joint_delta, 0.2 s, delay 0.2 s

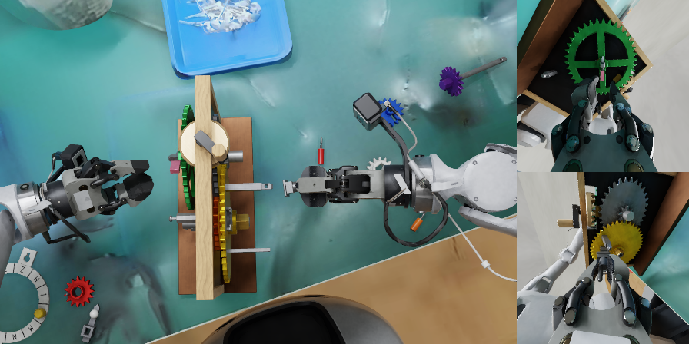R joints -61 -24 26 -106 39 -22 23, 325 -90 199, 32 93 -20, 5 -22 -97, 15. L joints 43 -53 -24 -52 -67 10 -70, 421 130 150, 6 -97 -22, 69 -12 72, 17. Camera 233 5 946, 17 -5 -98, -30 -96 0

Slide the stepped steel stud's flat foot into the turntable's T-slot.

R438439504479495461423485 L500500500500500500500499
